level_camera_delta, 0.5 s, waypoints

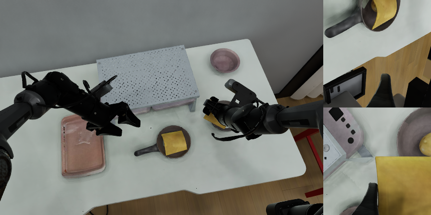R 181 710 310, -7 88 47, 85 30 -44, 75. L -95 635 237, 67 74 -11, 75 -65 13, 66. Camera 859, 0 91 42, 100 0 0

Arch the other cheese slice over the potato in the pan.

R552557544505489453495 L500564491548572526485
